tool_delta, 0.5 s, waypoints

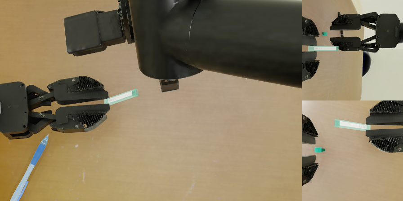R -125 814 270, -14 99 -2, -15 0 99, 20. L -230 804 216, 97 21 12, 12 1 -99, 10. Camera 846, -17 95 25, 98 18 0

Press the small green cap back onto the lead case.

R503499512500500500501 L493498505500479500495
